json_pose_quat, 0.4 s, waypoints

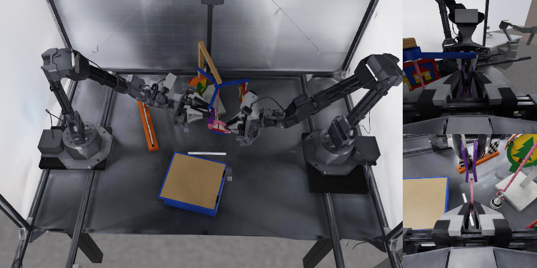R -2 -68 193, 24 81 -54, 96 -27 3, 4. L 12 -3 254, -27 -96 0, -96 27 0, 20. Camera -742 4 1206, 57 1 -82, 3 -100 0
{"right": {"position": [-0.002, -0.068, 0.193], "rotation": [0.281, -0.695, -0.535, -0.389], "gripper": 0.004}, "left": {"position": [0.012, -0.003, 0.254], "rotation": [0.564, 0.428, -0.562, 0.428], "gripper": 0.020}}

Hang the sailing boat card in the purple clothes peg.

{"right": {"position": [0.003, -0.049, 0.198], "rotation": [0.282, -0.694, -0.536, -0.390], "gripper": 0.000}, "left": {"rotation": [0.564, 0.427, -0.562, 0.428], "gripper": 0.000}}
